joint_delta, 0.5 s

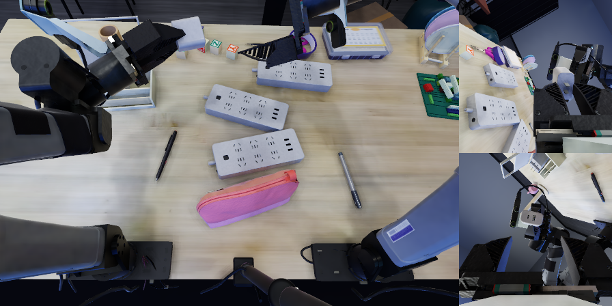R joints 14 107 100 -53 -59 78, 376 20 259, 3 90 -44, -70 -29 -65, 88. L joints 7 89 28 74 58 -74, 370 133 238, 62 -78 11, -42 -21 88, 28. Camera 16 41 522, 40 -2 -91, 1 -100 3

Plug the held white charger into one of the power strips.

R510566574446428562499 L494487502516503497485
